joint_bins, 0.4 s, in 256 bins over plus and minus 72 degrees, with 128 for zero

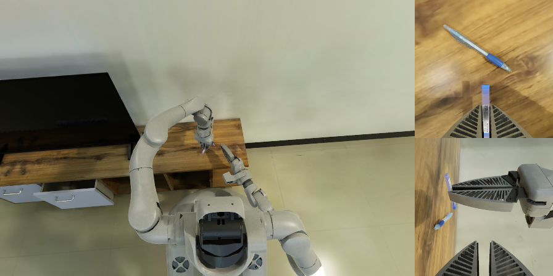R joints -80 -27 -16 -115 -76 1 -12, 499 -61 101, 90 44 0, 0 -1 100, 16. L joints -48 11 120 -59 -157 63 43, 526 42 53, 1 1 -100, -41 -91 -1, 9. Camera -138 27 1264, 52 0 -86, -4 -100 -2

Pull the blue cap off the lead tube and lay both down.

128 128 128 128 128 128 128 34 126 129 115 119 162 146 106 8
